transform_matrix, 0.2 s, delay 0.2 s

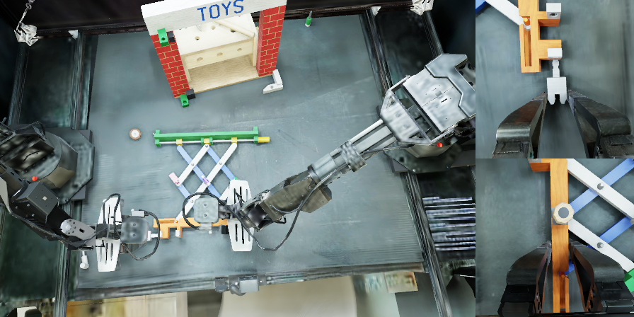R -176 52 21, 3 50 -87, 100 -6 1, 19. L -194 250 16, -1 -42 -91, -100 3 0, 22. Camera -290 14 818, 32 -2 -95, -8 -100 -1
right matrix: 0.045 0.998 0.032 -0.176 0.866 -0.055 0.498 0.052 0.499 0.006 -0.867 0.021; gripper: 0.019
left matrix: -0.026 -1.000 -0.014 -0.194 -0.906 0.029 -0.422 0.250 0.422 0.002 -0.907 0.016; gripper: 0.022

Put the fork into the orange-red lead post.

right matrix: 0.045 0.998 0.033 -0.176 0.866 -0.055 0.498 0.052 0.499 0.006 -0.867 0.021; gripper: 0.012
left matrix: -0.025 -1.000 -0.013 -0.193 -0.905 0.028 -0.424 0.233 0.424 0.001 -0.906 0.017; gripper: 0.011
